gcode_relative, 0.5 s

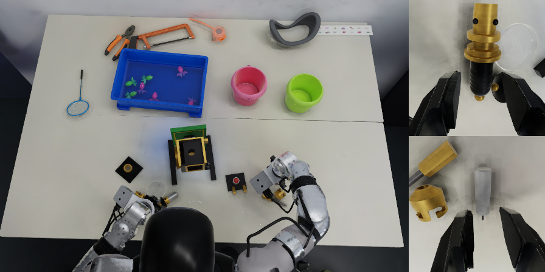R 280 -251 26, 0 1 -100, 82 58 0, 31. L 187 125 34, 29 -4 -96, 80 -54 26, 40. Camera 24 -32 1079, 35 0 -94, 2 -100 1

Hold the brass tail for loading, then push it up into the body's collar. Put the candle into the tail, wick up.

T1 G91 G1 X-0.6 Y0.5 Z-7.8 A0.0 B0.0 C0.0 S31.2
T2 G91 G1 X2.5 Y-0.8 Z-7.7 A0.0 B0.0 C0.0 S38.9
